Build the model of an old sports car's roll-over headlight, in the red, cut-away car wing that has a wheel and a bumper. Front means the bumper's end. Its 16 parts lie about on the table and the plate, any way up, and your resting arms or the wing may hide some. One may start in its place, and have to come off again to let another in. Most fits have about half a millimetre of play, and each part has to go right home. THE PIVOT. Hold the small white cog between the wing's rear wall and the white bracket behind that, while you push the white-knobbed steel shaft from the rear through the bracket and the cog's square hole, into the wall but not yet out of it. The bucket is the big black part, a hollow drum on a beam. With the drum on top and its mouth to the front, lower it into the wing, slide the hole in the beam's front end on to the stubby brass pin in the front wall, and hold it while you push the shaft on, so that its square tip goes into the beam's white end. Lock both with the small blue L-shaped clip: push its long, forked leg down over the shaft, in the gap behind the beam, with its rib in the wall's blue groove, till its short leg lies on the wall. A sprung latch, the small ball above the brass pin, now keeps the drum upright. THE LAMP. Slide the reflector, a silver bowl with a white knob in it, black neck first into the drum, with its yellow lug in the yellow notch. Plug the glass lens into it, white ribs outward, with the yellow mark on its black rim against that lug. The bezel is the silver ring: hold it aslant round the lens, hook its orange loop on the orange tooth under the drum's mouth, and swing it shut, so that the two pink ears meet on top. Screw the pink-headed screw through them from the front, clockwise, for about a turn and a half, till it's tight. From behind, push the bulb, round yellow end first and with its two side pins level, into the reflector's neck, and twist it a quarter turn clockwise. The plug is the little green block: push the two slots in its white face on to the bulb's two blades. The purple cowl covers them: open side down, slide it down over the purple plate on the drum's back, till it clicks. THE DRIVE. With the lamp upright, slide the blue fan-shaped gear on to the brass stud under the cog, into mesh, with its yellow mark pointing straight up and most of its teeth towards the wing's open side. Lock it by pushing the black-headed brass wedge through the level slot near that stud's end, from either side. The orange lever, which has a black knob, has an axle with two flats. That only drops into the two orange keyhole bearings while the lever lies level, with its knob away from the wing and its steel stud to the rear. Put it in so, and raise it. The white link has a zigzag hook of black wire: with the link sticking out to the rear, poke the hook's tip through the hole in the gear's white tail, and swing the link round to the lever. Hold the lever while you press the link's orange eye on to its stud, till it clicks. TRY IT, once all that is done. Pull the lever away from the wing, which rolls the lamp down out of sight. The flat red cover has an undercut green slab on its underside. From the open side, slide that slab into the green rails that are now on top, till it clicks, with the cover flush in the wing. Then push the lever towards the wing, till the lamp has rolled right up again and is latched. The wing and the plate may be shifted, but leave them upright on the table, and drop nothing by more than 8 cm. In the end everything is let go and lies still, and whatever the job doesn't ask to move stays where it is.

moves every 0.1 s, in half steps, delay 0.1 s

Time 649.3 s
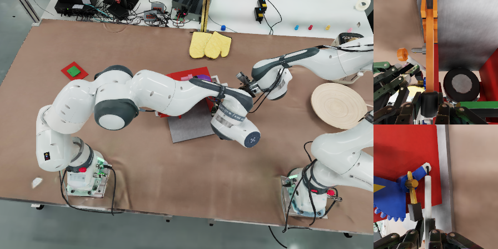C564 R557756405425565487564576512009e670632365 L550736398481559578403499477026e456643347

R493504495 L496506516
R493504495 L496506516
R493504495 L496506516
R493504495 L496506516
R493504495 L496506516
R493504495 L496506516
R493504495 L497506516
R493502495 L497506516
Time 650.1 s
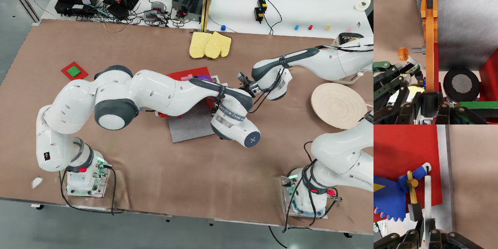C564 R557756405425565487564576512009e671633365 L550736398481559578403499477026e456643347

R493502495 L497506516
R496502496 L496506516
R496500496 L496506516
R496500496 L497506516
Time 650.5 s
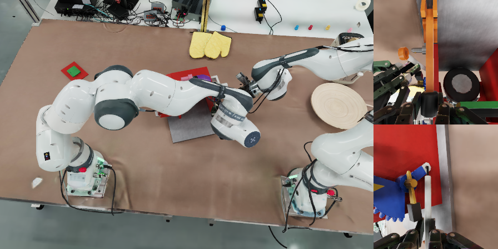C564 R556756405425564487563576511009e672634366 L549736398481559578403499477026e456643347

R496500496 L497506516
R496500496 L497506516
R496500496 L497506516
R496500496 L497506516
R496500496 L497506516
R496500496 L497506516
R493500495502504502491 L497504514498500498490
R493502495504510502491 L497504512492500499490
R493502495504510502491 L497504512490500497490
R495500494502508502491 L497504510486500495490
L497502508487500495490
R502496498 L498502504491502495490
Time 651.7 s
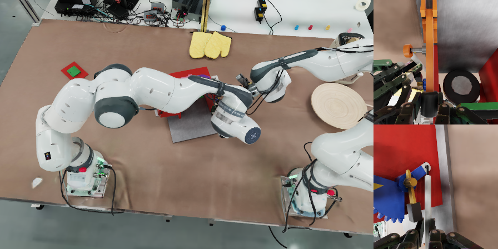C564 R555757404424565491564576510009e673636367 L549737399480562575403498476026e455643349

R504496500 L498500502493502495490
R504496500 L498498500496502496490
R504496500
R504496500
R504496500
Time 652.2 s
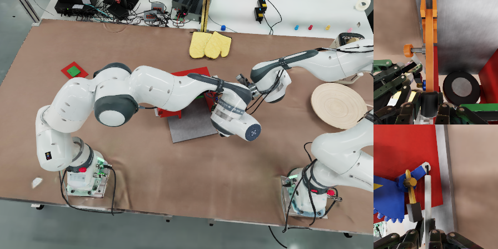C564 R555757404424564491564577509009e673636368 L549737399480564574403497476026e455642350

R504496500
R504498500
R504498502
R502498502 L498496498
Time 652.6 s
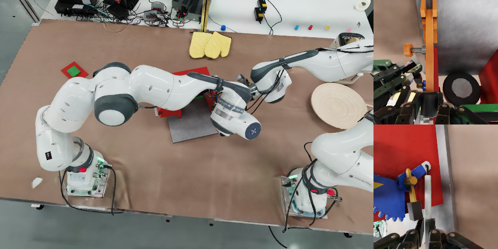C564 R555757404424564491564577509009e674636368 L549737400480565573403497476026e454642350

L500496496
L500496496
L500496496
L500496496
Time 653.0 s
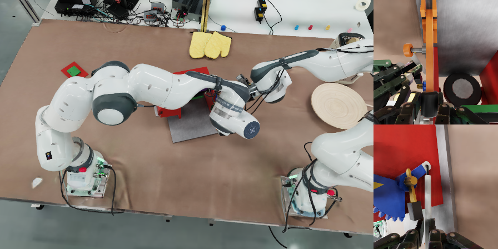C564 R555757404424564492564577509009e674636368 L549737400481566573403498477026e454641350

L500496496
L500496496
L500496496
L500496496
L500496496
L500496498
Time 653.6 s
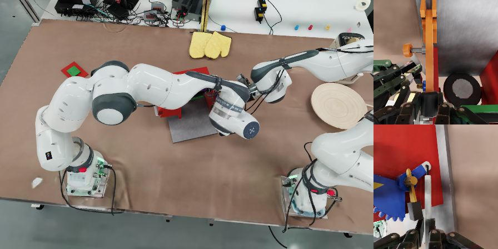C564 R555756404424564492563577509009e674636368 L549737400481566573403498477026e454641350

L502496498
hold
hold
hold
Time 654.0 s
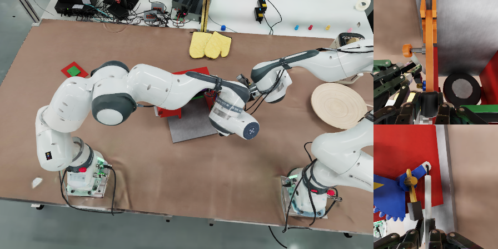C564 R555756404424564492563577509009e674636368 L549737399482566573403499477026e454641350

hold
R498500500500502500491
R496500498498504502491
R494500497498508500491
R492500497498508500491
R491500495500510500491
R489498495498510500491
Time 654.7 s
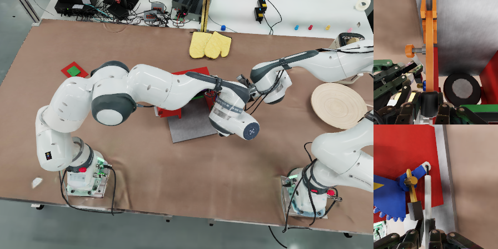C564 R555756404424565495564576507009e675638369 L549737399482566573403499477026e454641350

R481494490496508502490
R470492485494508505491
R464486481494504505491
R458484478494500505491
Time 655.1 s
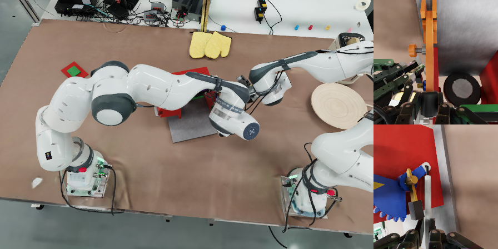C564 R554756404425566498565575505009e676640370 L549737399482566573403499477026e454641350

R458482478492498505491
R458484476491496511491
R455484472490498517491
R455482474491496511491
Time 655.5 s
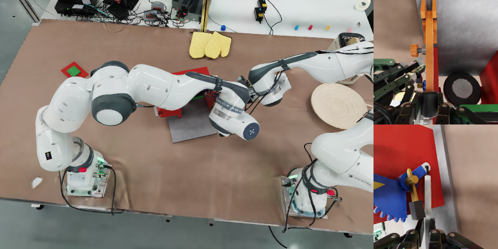C564 R554756404424566499565575505009e677641371 L549737399482566573403499477026e454641350

R455482474492496505491
R457482474493494507491
R457482474493496509491
R460484476493496507491
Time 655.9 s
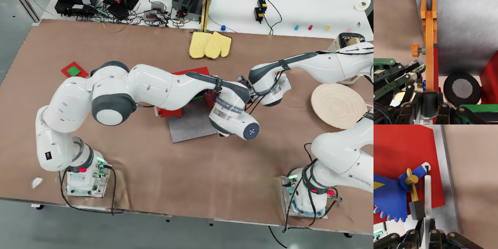C564 R554756403424565499565576504009e678642371 L549737399482566573403499477026e454641350

R464484477493496507491
R468486481495496507491
R472488484494496505491
R479490486494498505491
R481492488494498505491e494500503
R481492488494498505491
R481492488494498505491
R481492488494498505491
R481492488494498505491
R481492488494498505491
R481492488494498505491
R481492488494498505491
R481492488496498504491
R481492488496498504491
R481492488496498504491
R481492488496498504491
R481492488496498504491
R481492488496498504491
R466484483496500502491
R454478476496502500491
R451480474493502509491
R451480470490502521491
R453478474493500513491e516544523 L500500504
R456476476496496504491 L500500504
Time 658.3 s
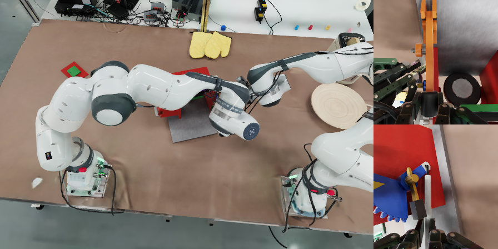C564 R553756403424565501565576501009e678644372 L549737399482566573403499477026e454641350

R455478474495496511491 L500500504
R455480472494496519491 L500500504
R455478474497496510491 L500500504
R456476476498494500491 L500500504
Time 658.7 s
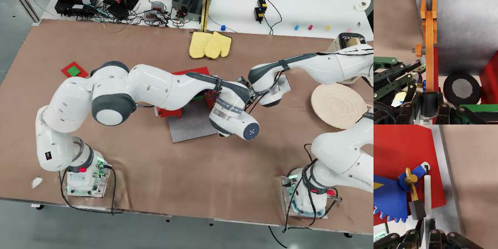C564 R553756403423564501564577500009e680646373 L549737399482566573403499477026e454641350

R456478476498494502491e476492504 L500500504
R455478474497494506491 L500500504
R462480477499494506491 L500500504
R466482481498496504491 L500500504
R466482481498496504491 L500500504
R472486482 L500500504
R477488486500496502491 L500500504
R481490490 L500500504
R487492491502498500491 L500500504
R487492493 L500500504
R487492493 L500500504
R487492493 L500500504
R487492493 L500500504
R487492493 L500500504
R487492493 L500500504
R487492493 L500500504
R487492493 L500500504
R487492493 L500500504
R487492493 L500500504
R487492493 L500500504
R487492493 L500500504
R487492493 L500500504
R487492493 L500500504
R496496496 L500500504
R502498500500500500491 L500500504
L500500504
R504498500 L500500504
R504498500500500500514 L500500504
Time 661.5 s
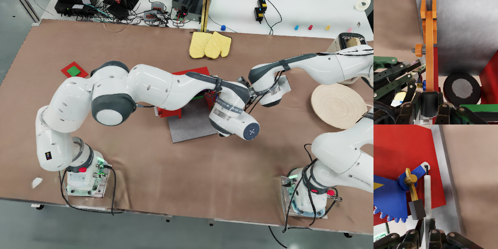C564 R553756403423564501564577500009e680647373 L549737399482566573403499477026e454641349

R504498500500500500512 L500500504
R504498500500500500512 L500500504
R508502503500500498505 L500500504
R510508501 L500500504
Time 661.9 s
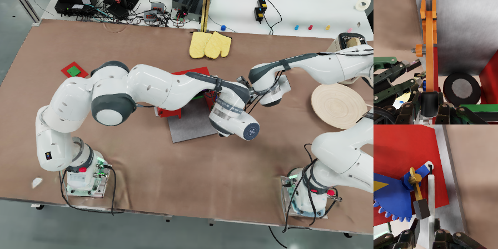C564 R552755403422563501563578500022e681647373 L549737399482566573403499477026e454640349

R510508501e504500500 L500500504
R510508503 L500500504
R510508503 L500500504
R510508503 L500500504
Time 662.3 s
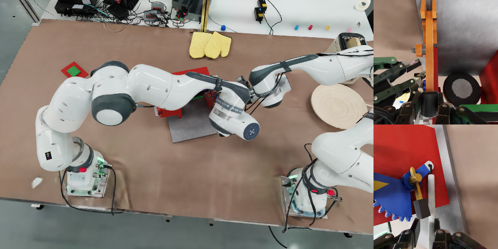C564 R552755403422563500563578500021e681647373 L549737399482566573403499477026e454640349

R510508503 L500500504
R510508503 L500500504
R510508503 L500500504
R510508503 L500500504
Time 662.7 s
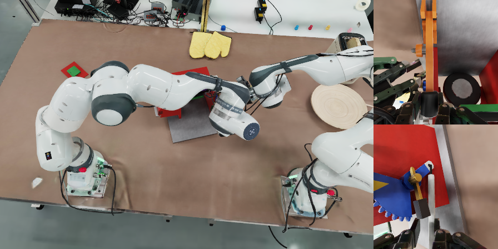C564 R552755403422563500563578500021e681647373 L549737399482566573403499477026e454640349

R512506503 L500500504
R516502503 L500502504
R524496504 L500502504
R533488505 L500500504
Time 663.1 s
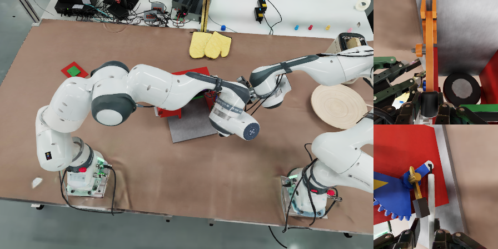C564 R552755403422563500563578500021e683647372 L549737399482566573403499477026e454640349

R547476506 L500502504
R559468505 L500502504
R577458507503502494500 L500502504
R593456507503502490500 L500502504
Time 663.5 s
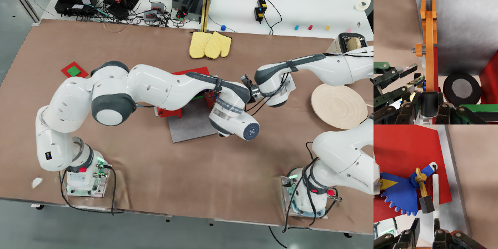C564 R555750403420560500560580499021e686644368 L549737399482566573403499477026e454640349

R603458510503500488500e480368371 L503494488
R610462512503500486500e467368364 L507486471
R591482512503500484500 L507486469
R582490515502502482500 L512482453
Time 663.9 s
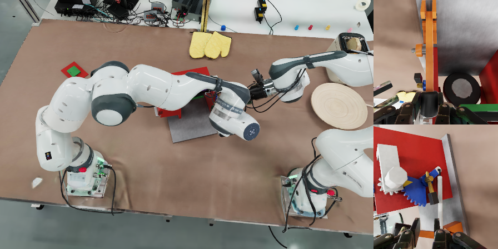C564 R568740404418558499558582500021e690631352 L549736398482565574403499477026e454640349

R568492516503504484500 L515482440
R548494516503502486500 L517482428
R534500517503502490500 L520484416
R522506516503502490500 L523488405
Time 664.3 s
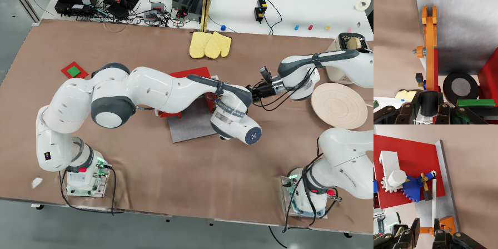C564 R575738404421561499561579499021e688624343 L550734393482565574403499477026e454641346

R514508517503502492500 L523494405
R510506519503502492500 L520504412
R510504521505502493500 L519514426
R510504521505502493500 L521520426
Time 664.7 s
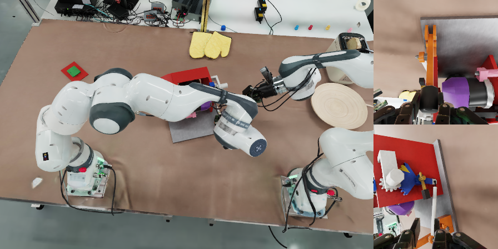C564 R575738403421561499561579499021e688623342 L552733383482564574403499478027e455641343

R510504521505502493500 L524526417
R510504521505502493500 L524530413
R510504521505502493500 L524536411494498499490
R510504521505502493500 L524540413494500499490
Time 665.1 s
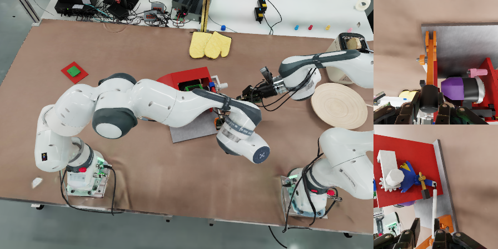C564 R576739403421561499561579499021e688623342 L554733378481563576403499477026e457644340

R510502521503502494500 L522542414492500499490
R506500518504502496500 L522542418492500497490
R501500512 L523544420490502497490
R497498506 L521542426490502497490
